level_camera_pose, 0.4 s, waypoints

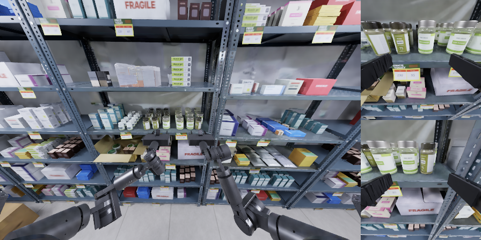R 139 441 667, 0 17 98, 100 0 0, 96. L -155 442 669, 0 17 99, 100 0 0, 96. Base. Camera 497, 0 45 89, 100 0 0
R535610417500517598600500500096 L461610417500517599600500500096 B500500500

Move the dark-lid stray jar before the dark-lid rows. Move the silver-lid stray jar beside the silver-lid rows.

R535610417500517598600500499096 L461610417500517599600500499096 B519493500
